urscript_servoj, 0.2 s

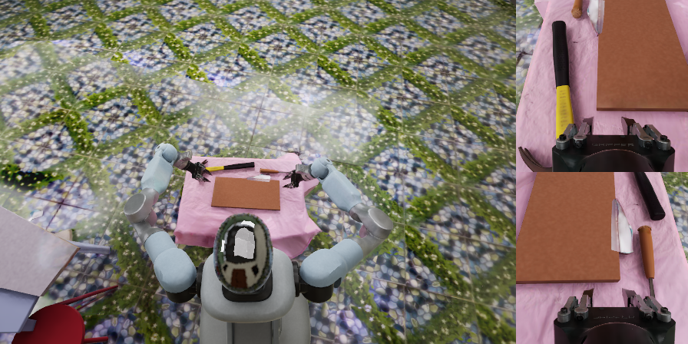R joints -4 41 -38 76 16 -13 -55, 550 -170 31, 16 52 -84, 99 -8 14, 42. L joints -8 -53 46 -40 -22 -10 77, 586 240 33, -4 -57 -82, -100 7 -1, 41. Camera -109 -38 1377, 48 1 -88, -1 -100 -1
servoj([-0.0741, 0.7173, -0.6665, 1.3315, 0.2794, -0.2273, -0.9683]) # right
rq_move(153) # right
servoj([-0.1474, -0.9210, 0.8000, -0.7064, -0.3778, -0.1764, 1.3487]) # left
rq_move(154) # left

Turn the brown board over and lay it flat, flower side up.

servoj([-0.0787, 0.7262, -0.6696, 1.3183, 0.2760, -0.2190, -0.9611]) # right
rq_move(255) # right
servoj([-0.1379, -0.9243, 0.8014, -0.7103, -0.3756, -0.1757, 1.3362]) # left
rq_move(255) # left
